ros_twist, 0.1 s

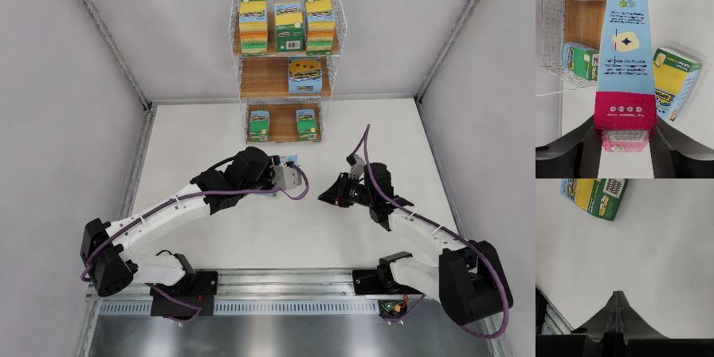R 243 -125 110, 53 70 -49, 25 -68 -69, 0. L 274 50 224, 63 -49 -60, -74 -16 -65, 38. Camera -158 15 939, 49 3 -87, 0 -100 -4

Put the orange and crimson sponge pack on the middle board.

right_twist: {linear: {x: 0.010, y: -0.013, z: 0.009}, angular: {x: -0.03, y: -0.04, z: -0.03}}
right_gripper: {position: 0.000}
left_twist: {linear: {x: 0.059, y: -0.014, z: 0.054}, angular: {x: 0.36, y: -0.48, z: 0.44}}
left_gripper: {position: 0.000}
